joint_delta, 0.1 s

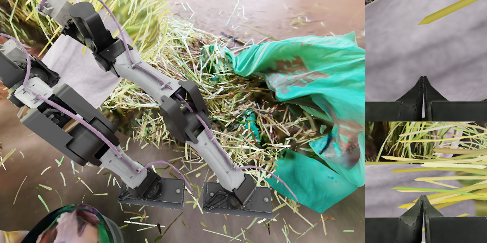R joints 53 139 137 1 4 -25, 442 407 439, 65 76 -1, 69 -59 42, 0. L joints 60 102 78 -7 33 -2, 329 522 322, 83 35 -42, 50 -81 30, 0. Camera -85 2 842, 45 8 -89, 10 -99 -4

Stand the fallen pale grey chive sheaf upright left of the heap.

R507548563476509496500 L493504477475518505500
